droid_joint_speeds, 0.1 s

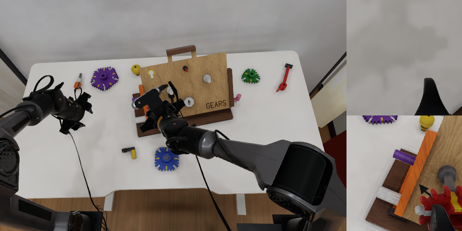R joints 59 114 -75 -66 26 78, 340 89 212, 65 34 -68, 55 -83 10, 21. L joints 7 100 -53 1 33 -55, 342 348 140, 21 0 -98, 86 -47 19, 45. Camera 14 -10 873, 41 6 -91, 2 -100 -6

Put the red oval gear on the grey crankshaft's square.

[0.15, 0.18, -0.23, -0.07, 0.49, -0.11, 1.00, 0.10, 0.16, -0.08, 0.66, -0.32, -0.27, 0.55]
